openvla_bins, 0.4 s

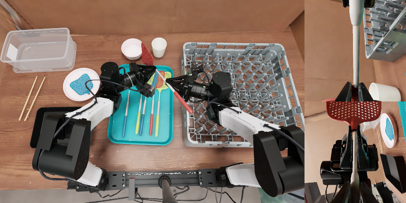R 63 -74 642, -94 -28 20, 1 56 83, 8. L 4 -130 677, 84 -44 31, -1 56 83, 9. Camera 793, -1 -33 -94

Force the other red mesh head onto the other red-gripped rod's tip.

128 128 128 139 131 125 0 128 128 128 136 123 131 17
